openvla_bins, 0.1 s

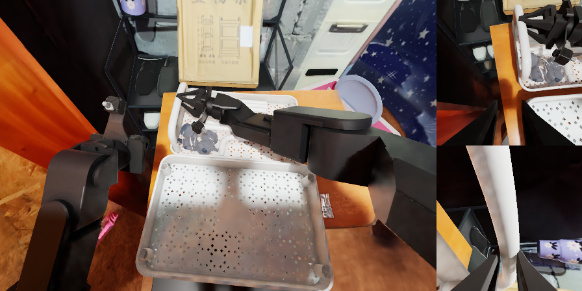R -117 -146 603, -96 -27 9, 7 -55 -83, 18. L -182 -7 451, 11 -27 96, 99 16 -7, 29. Base. Camera 558, 1 -50 -86

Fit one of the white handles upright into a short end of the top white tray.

128 130 131 128 128 128 0 128 128 128 128 128 128 76 128 128 128
